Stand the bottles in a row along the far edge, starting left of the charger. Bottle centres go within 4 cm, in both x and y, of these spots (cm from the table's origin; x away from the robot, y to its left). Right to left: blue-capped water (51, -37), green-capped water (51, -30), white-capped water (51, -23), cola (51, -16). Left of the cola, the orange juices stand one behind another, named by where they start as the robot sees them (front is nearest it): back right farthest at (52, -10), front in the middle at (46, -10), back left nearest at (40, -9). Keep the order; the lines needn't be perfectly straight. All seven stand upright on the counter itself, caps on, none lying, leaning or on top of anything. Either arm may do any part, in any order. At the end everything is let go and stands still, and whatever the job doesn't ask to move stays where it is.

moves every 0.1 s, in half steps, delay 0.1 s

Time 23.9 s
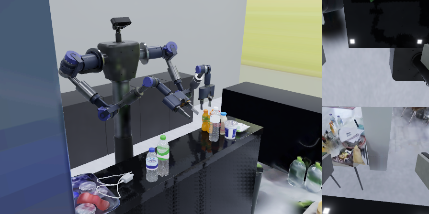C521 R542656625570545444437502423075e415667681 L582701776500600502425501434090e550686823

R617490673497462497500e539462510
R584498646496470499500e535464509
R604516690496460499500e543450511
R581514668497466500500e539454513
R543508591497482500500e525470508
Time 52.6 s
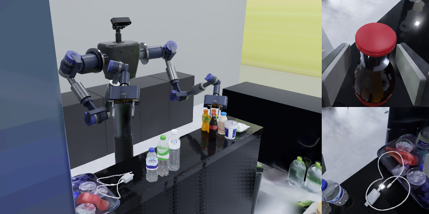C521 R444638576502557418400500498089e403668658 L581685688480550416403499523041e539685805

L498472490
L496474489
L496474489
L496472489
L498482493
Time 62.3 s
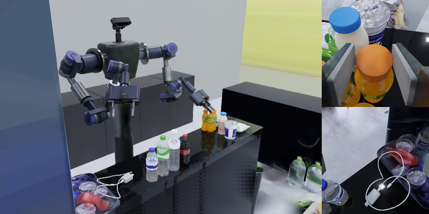C521 R444638576502557418400500498089e403668658 L583683712564558450438500421033e522692818

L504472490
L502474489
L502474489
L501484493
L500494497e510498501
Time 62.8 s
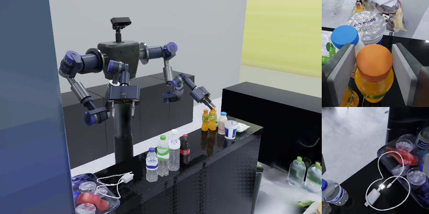C521 R444638576502557418400500498089e403668658 L584677709564558450438500421033e526690812

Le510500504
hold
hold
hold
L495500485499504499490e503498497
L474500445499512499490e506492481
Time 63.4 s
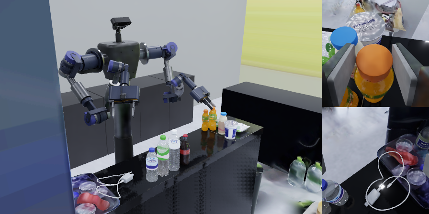C521 R444638576502557418400500498089e403668658 L584676708564557449437500422033e528689809

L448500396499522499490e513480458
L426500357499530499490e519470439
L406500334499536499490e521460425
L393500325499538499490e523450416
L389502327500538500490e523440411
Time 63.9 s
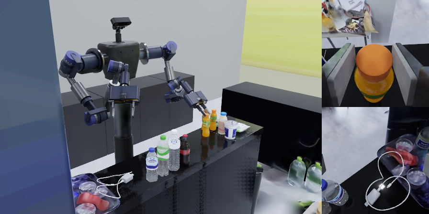C521 R444638576502557418400500498089e403668658 L562678669547556432418500443033e532680795

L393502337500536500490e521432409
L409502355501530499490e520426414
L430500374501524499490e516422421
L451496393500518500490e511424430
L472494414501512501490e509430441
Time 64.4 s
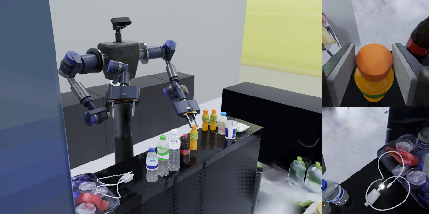C521 R444638576502557418400500498089e403668658 L541680634528557423406500466033e537664776

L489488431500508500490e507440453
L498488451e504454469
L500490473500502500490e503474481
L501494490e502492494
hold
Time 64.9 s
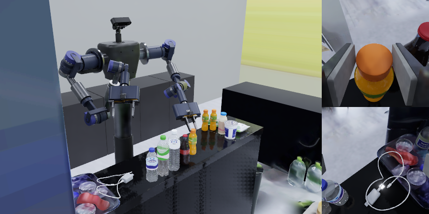C521 R444638576502557418400500498089e403668658 L538678621524558422404500471033e538652766

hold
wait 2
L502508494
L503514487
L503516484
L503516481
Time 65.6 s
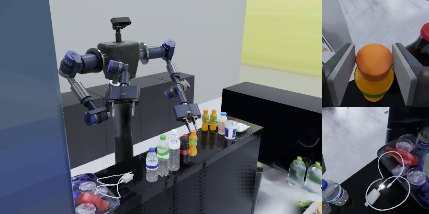C521 R444638576502557418400500498089e403668658 L539680619524558422404500471033e537650765

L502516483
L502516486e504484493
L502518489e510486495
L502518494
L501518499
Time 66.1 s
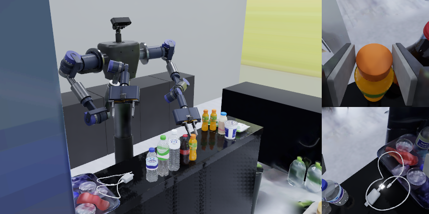C521 R444638576502557418400500498089e403668658 L538685615523558422404500471033e536648762

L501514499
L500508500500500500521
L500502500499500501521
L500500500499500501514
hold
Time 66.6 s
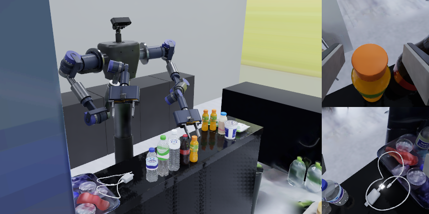C521 R444638576502557418400500498089e403668658 L539686614523557421404500471054e536648763

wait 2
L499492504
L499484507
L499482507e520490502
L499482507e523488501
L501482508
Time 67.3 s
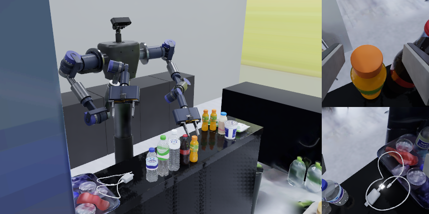C521 R444638576502557418400500498089e403668658 L538684616523557421404499471054e538648763

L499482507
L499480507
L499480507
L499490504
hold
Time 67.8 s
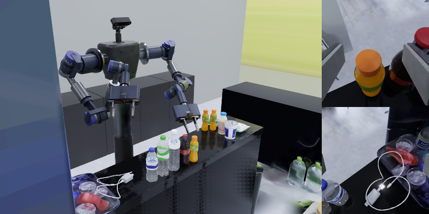C521 R444638576502557418400500498089e403668658 L537679617523557421404499471054e541647764

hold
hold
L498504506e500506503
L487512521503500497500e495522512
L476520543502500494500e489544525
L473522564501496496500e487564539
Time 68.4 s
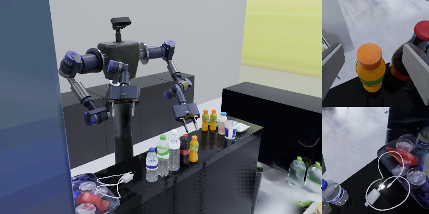C521 R444638576502557418400500498089e403668658 L536680621524557422404501471054e540650766

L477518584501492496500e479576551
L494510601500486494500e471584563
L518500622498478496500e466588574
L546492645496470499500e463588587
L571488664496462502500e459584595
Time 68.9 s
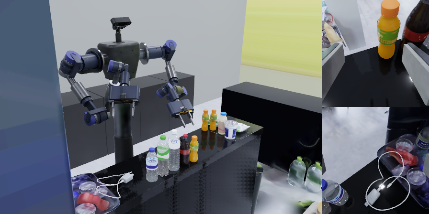C521 R444638576502557418400500498089e403668658 L536680648538555425410505458054e533671782

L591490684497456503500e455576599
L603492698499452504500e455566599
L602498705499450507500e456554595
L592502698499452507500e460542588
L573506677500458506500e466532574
